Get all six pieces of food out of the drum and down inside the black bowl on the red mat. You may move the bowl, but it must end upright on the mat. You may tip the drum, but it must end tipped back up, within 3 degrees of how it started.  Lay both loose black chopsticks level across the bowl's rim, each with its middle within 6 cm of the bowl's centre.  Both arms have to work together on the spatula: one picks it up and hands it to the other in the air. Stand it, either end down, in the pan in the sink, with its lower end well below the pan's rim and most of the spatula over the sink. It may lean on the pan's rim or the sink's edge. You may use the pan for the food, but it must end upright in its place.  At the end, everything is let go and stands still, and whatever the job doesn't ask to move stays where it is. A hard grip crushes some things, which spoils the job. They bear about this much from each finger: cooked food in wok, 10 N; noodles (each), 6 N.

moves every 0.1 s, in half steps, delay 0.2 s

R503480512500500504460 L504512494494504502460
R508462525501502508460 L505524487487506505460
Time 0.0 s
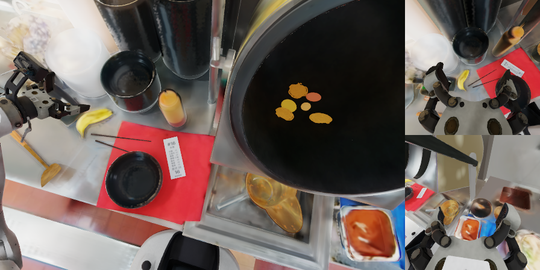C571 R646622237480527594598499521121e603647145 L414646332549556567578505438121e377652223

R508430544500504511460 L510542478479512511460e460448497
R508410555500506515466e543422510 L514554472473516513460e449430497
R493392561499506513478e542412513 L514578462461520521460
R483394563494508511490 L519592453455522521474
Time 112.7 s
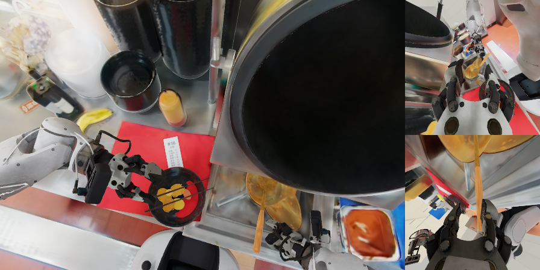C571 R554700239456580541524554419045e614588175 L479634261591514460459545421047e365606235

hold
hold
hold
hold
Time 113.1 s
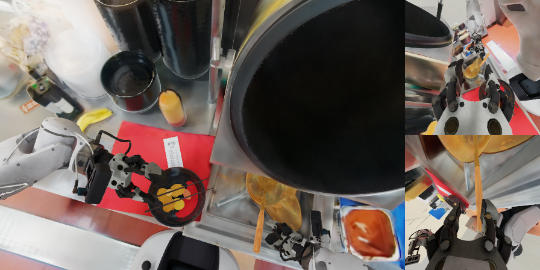C571 R554700239457581540524554419045e614588175 L479634261591514460459545421047e365606235

hold
hold
hold
hold
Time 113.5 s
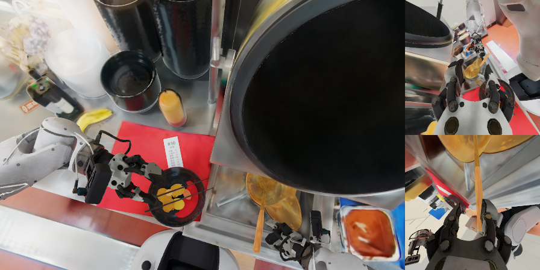C571 R554700239457580540524554419045e614588175 L479634261591514460459545421047e365606235

hold
hold
hold
hold
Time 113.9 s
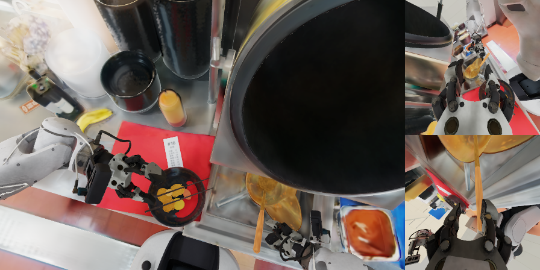C571 R554700239457580540524554419045e614588175 L479634261591514460459545421047e365606235

done
